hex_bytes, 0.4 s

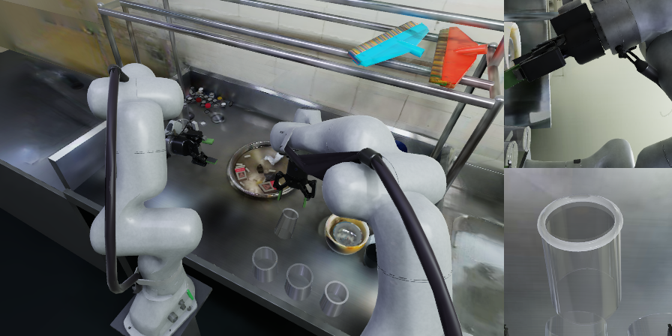R 145 880 748, -11 93 -34, 93 -3 -38, 87. L -135 759 889, 94 -6 -33, -6 -100 2, 87. Camera 984, 0 69 73, 100 0 0

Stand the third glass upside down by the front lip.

80B80080380D80B806000800800800800800800000
